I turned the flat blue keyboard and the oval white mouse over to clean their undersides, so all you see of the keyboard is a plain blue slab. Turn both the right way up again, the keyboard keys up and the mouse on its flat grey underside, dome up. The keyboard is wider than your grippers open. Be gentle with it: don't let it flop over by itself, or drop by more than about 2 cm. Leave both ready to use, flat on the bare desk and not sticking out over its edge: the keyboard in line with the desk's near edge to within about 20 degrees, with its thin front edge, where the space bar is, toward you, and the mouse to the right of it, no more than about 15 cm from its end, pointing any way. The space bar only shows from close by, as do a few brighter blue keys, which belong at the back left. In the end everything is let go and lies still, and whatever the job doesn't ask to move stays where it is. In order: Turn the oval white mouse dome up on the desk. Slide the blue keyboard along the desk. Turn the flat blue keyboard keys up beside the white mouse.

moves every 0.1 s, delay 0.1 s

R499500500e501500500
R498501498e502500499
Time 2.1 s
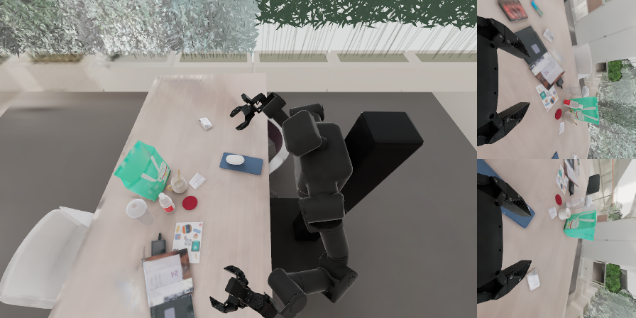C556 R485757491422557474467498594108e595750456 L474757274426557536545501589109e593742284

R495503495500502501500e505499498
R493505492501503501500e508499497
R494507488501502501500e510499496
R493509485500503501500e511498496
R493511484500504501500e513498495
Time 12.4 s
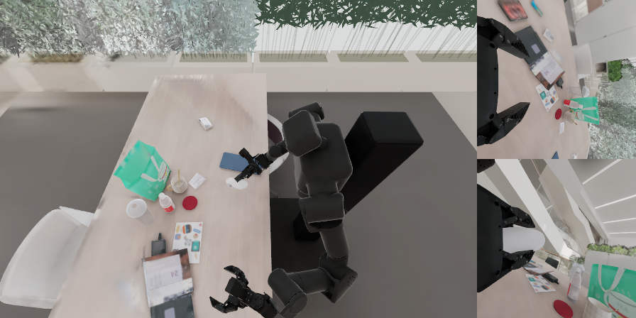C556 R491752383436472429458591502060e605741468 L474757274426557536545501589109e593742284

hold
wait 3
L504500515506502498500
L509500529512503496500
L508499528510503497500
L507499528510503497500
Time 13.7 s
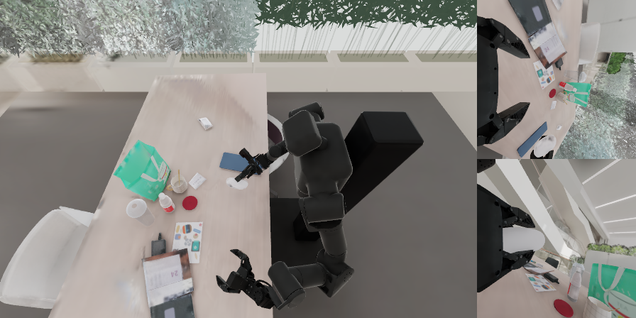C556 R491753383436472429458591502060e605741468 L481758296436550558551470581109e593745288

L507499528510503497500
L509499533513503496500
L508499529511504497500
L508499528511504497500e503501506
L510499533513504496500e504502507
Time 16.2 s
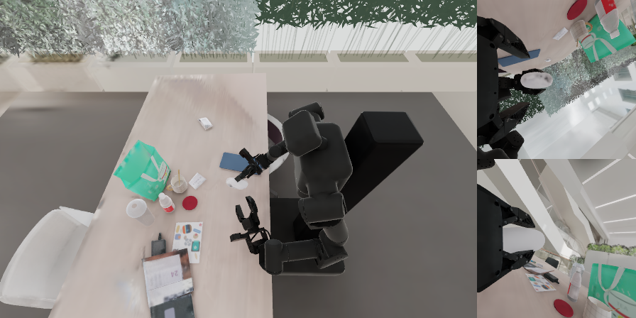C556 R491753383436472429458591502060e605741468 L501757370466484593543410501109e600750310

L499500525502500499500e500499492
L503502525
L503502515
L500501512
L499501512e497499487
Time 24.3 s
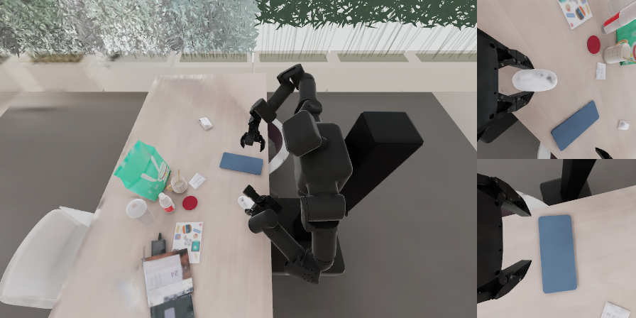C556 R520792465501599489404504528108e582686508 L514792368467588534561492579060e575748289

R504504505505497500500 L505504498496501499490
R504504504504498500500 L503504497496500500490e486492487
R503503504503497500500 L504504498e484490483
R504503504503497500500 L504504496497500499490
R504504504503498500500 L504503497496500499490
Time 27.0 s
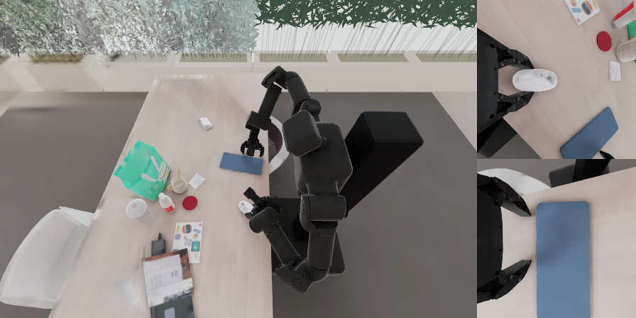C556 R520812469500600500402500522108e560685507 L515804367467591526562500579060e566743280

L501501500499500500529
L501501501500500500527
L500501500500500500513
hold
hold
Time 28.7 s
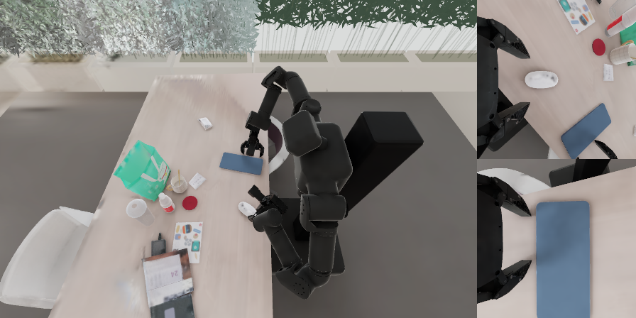C556 R520812469500600500402500522108e560685506 L520792363467591526561500579108e566739275

L501494498
L501494499e493495495
L501494499e491494494
L501494499
L500496499
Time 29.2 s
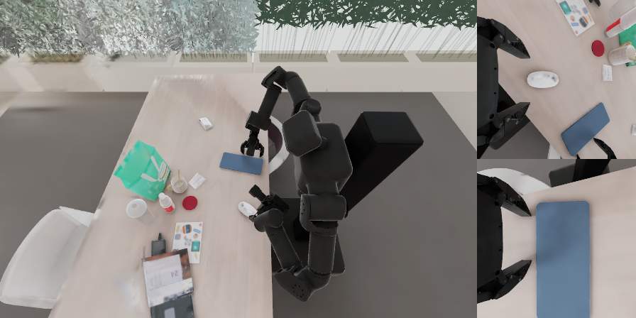C556 R520812469500600500402500522108e560685506 L521789362467591526561500579108e564737273

L500497500
hold
hold
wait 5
R498500493501501500500
R497500486
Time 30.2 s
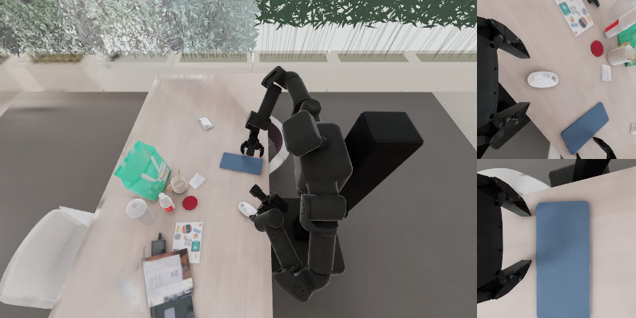C556 R520812468500600500403500522108e559685506 L521788362467591526561500579108e564737272

R497500476500505500500
R500500471500511500500
R498500465499513500500
R496500464499513500500
R492500463499513501500
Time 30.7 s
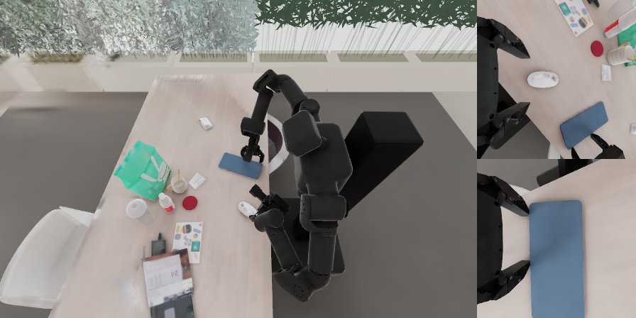C556 R520812457500600501408500539109e547688501 L521788362467591526561500579108e564737272

R491500464499514501500
R488501463498514501500
R487501466499514501500
R485500467499515501500
R483500467499515501500
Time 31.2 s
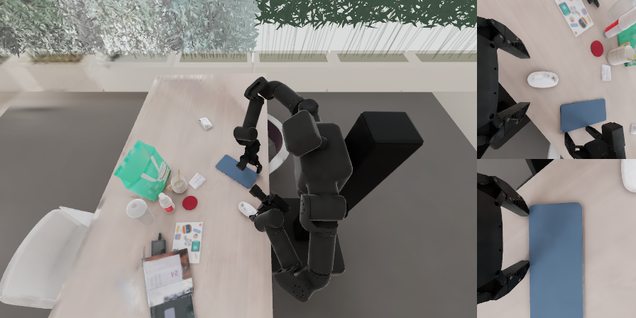C556 R517813440501600501422500563109e535694494 L521788362467591526561500579108e564737272

R481500469500514501500
R478500468500514501500
R479500473499513501500
R480500477499512502500
R481500481500511502500
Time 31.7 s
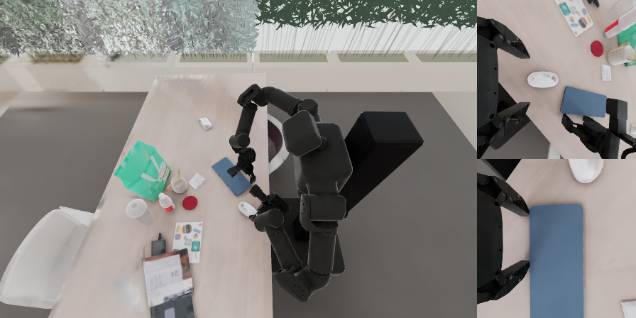C556 R509813426501600500440500580109e527698485 L521788362467591526561500579108e564737272

R481500481500510501500
R500500500500500500500
R500500500500500500500
R505500505501504498500
R496500499
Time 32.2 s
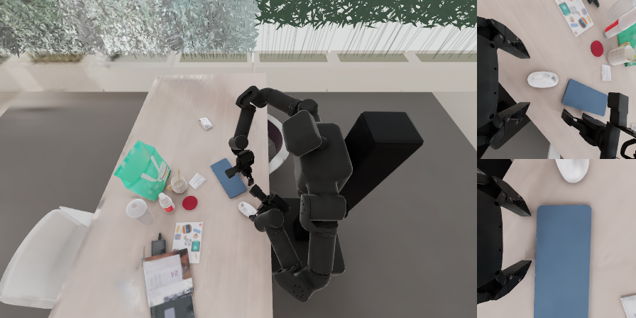C556 R508813423502600501447501585108e525698483 L521788362467591526561500579108e564737272

hold
hold
R498482500
R495465500
R478469498
R465482497
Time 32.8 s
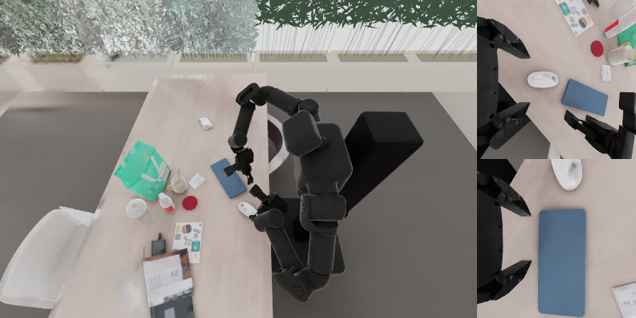C556 R506805423503600501447501585108e524694483 L521788362467591526561500579108e564737272

R467490496
R466494496
R464496495
R460496495500501502500
R474497497
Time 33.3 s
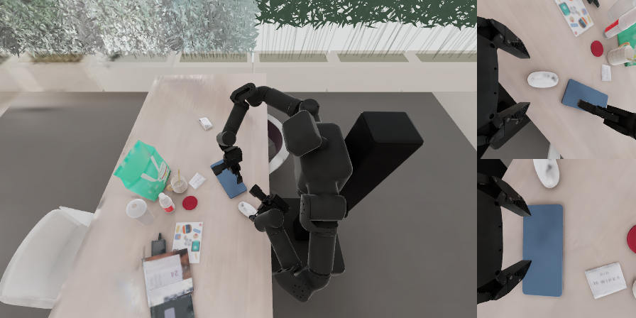C556 R490801420502600500448501585108e517690476 L521788362467591526561500579108e564737272

R475497498
R469497496
R463496496
R475497498
R480498500
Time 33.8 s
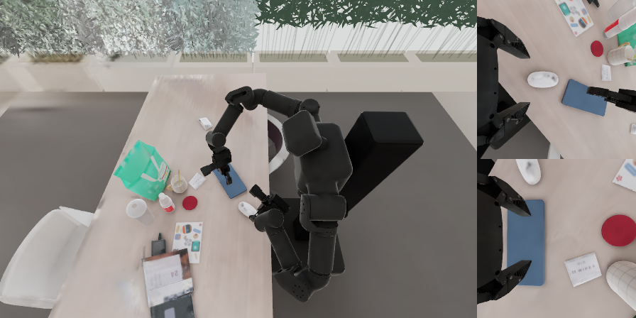C556 R475800418501600500448501586108e511688468 L521788362467591526561500579108e564737272

R481499500
R481499499
R485499500
R488499501
R490499501501500501500
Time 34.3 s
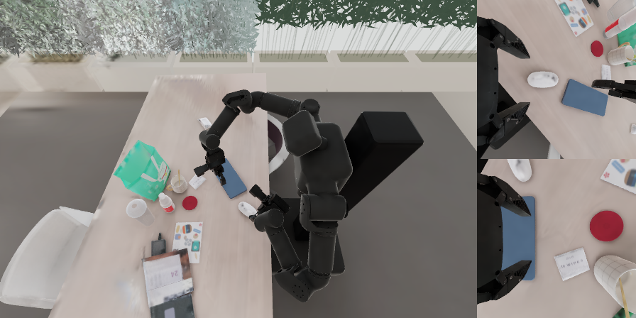C556 R467799417501600500448501586108e508687461 L521788362467591526561500579108e564737272

R492499500
R494499501
R494499501
R495500501
R495500501
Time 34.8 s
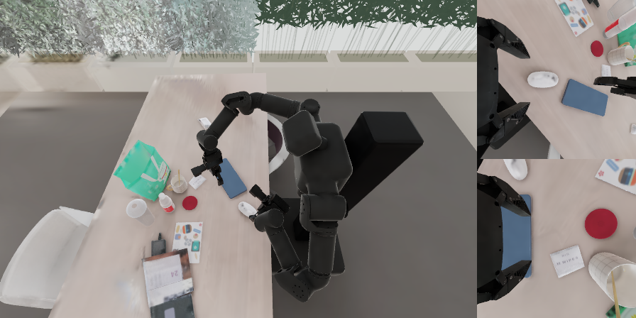C556 R464799416500600500448500586108e507687458 L521788362467591526561500579108e564737272

R495499501
R497499502
R499499502
hold
hold
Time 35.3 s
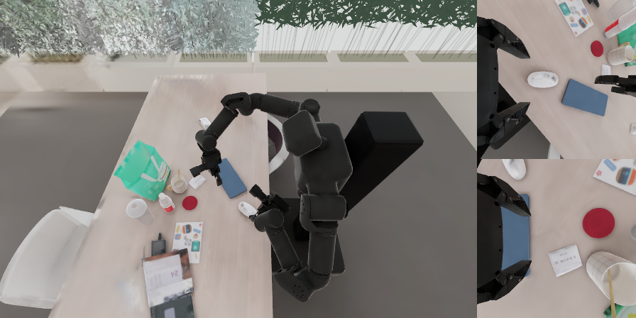C556 R462799416500600500448500586108e507687457 L521788362467591526561500579108e564737272

hold
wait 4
R500512500
R500522500
R503523500
R503519500
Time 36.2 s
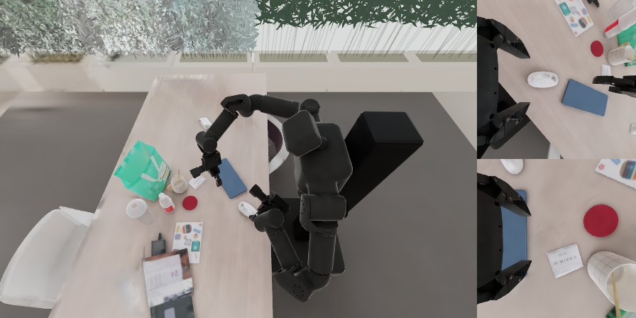C556 R462804417500600500448499585108e507689456 L521788362467591526561500579108e564737272

R501516500
R501514500
R501511499
R501509499
R501508499
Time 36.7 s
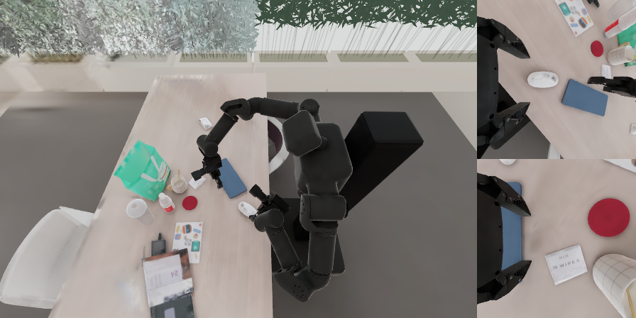C556 R462810417500600501448500586108e506693453 L521788362467591526561500579108e564737272

R501507500
R501507499
R501505499
R501505499
R500506499
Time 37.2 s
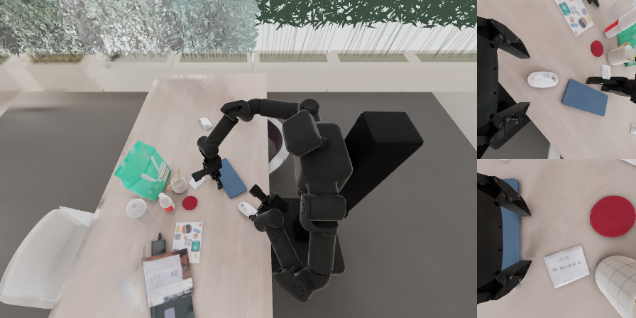C556 R462812417500600501448500586108e506694452 L521788362467591526561500579108e564737272

R501505499
R501503499
hold
hold
R502500500
R504498501500501500500
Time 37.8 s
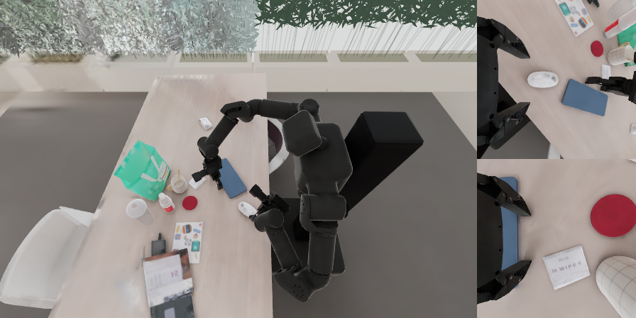C556 R462813417500600501448499585108e507695452 L521788362467591526561500579108e564737272

R509498504
R510498507
R513498508499502500500
R515499510499503500500
R519500512500505500500
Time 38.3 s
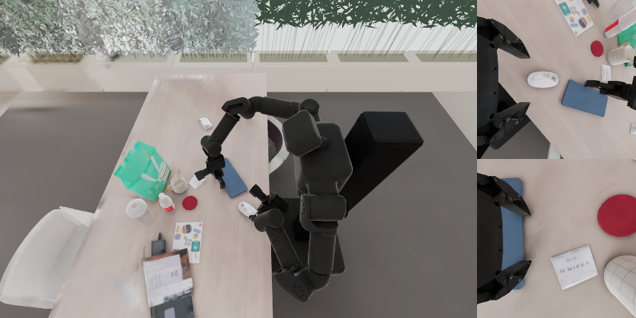C556 R466813419499600500450499586108e508694458 L521788362467591526561500579108e564737272

R522501514500506499500
R524502513500506498500
R525502514500506498500
R526503513500506499500
R527503513500506498500
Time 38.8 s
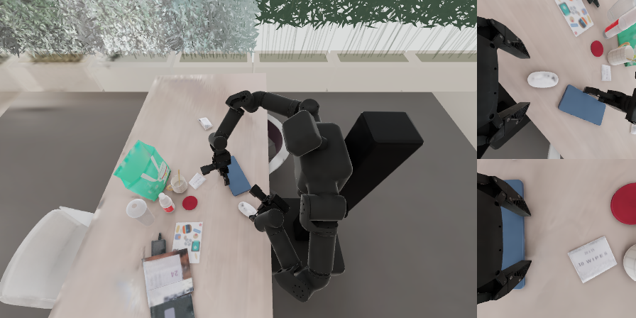C556 R474812425498600500459499591108e513693469 L521788362467591526561500579108e564737272

R528503512500506498500
R528503512500506498500
R529504512500506498500
R529505512500506498500
R532505512500506498500
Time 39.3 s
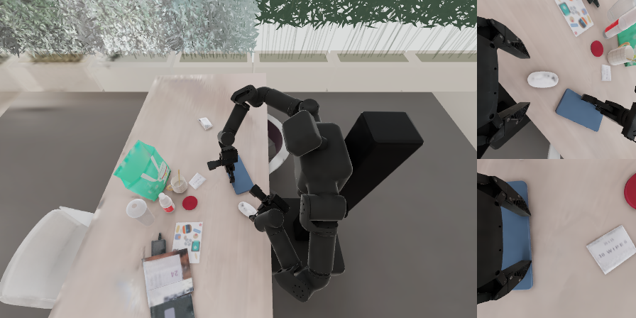C556 R484811429497600500469499595109e519693479 L521788362467591526561500579108e564737272

R534506513501506497500
R534506512501506496500
R500500500500500500500
R500500500500500500500
R497500500
